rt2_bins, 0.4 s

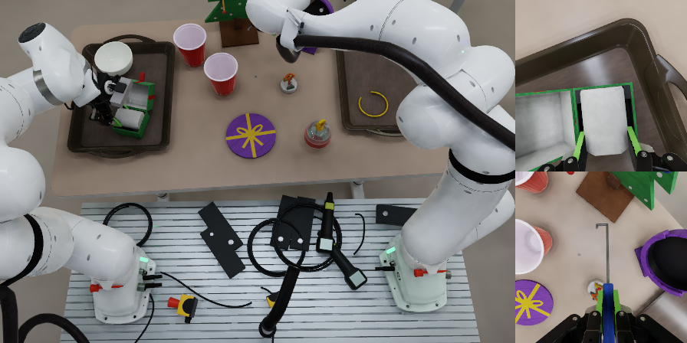R 567 -53 194, 14 -7 -99, 67 -73 15, 14. L 406 399 52, -7 -23 -97, -96 28 0, 51. Camera -223 25 1105, 38 -1 -93, -6 -100 -1

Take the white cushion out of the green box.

0 142 137 125 89 113 211 255 128 128 128 128 128 128 225
